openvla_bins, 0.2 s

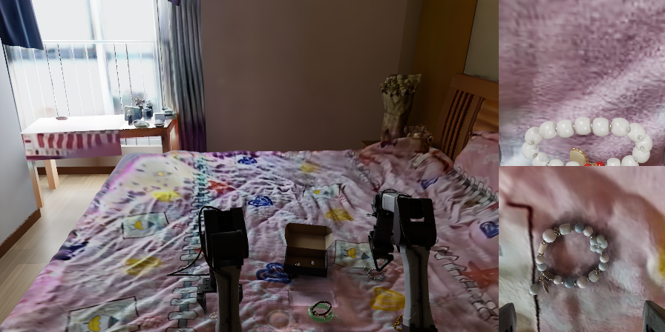R 447 332 1378, -3 91 42, -12 41 -90, 74. L -89 436 1207, 1 95 31, 100 -3 6, 89. Camera 897, 0 -93 -36

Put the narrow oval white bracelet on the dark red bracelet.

128 128 128 128 128 128 190 128 128 128 127 128 129 234
